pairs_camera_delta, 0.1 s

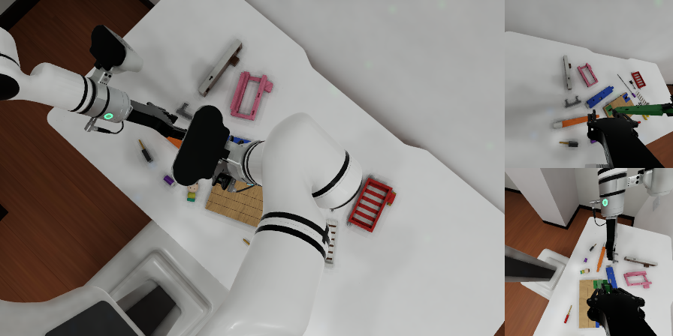R -62 -10 610, -37 -2 93, 35 -93 12, 12. L -156 -89 696, 50 12 86, 63 63 -45, 49. Camera 843, 0 -13 -99

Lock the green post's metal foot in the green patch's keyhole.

R: position x=+1 y=+3 z=+9 rotation rx=-0.4 ry=+0.2 rz=-0.9 grip=-12 | L: position x=-2 y=-1 z=+1 rotation rx=-0.1 ry=-0.2 rz=-0.2 grip=+1
